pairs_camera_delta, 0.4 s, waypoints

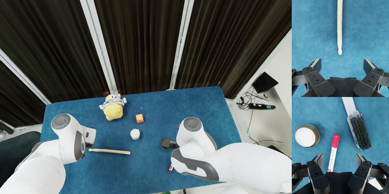R 188 284 1008, 3 55 84, 97 20 -16, 66. L -307 249 982, 1 49 87, -8 87 -49, 85. Camera 1110, -1 -49 -87

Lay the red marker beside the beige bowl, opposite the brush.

R: position x=-23 y=+16 z=-6 rotation rx=-0.6 ry=+5.3 rz=+5.9 grip=+1 | L: position x=+0 y=+0 z=+0 grip=+1
